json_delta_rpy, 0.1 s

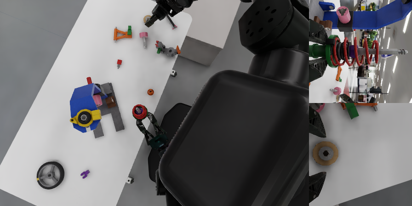R 424 -559 24, 51 -7 -86, -12 -99 1, 70. L 254 -56 111, 82 -57 1, -57 -82 2, 26. Camera 161 16 958, 7 -16 -98, -93 -38 0

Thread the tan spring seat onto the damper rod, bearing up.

{"right": {"position": {"x": 1.6, "y": -0.1, "z": -2.7}, "grip": 0.74}, "left": {"grip": 0.00}}
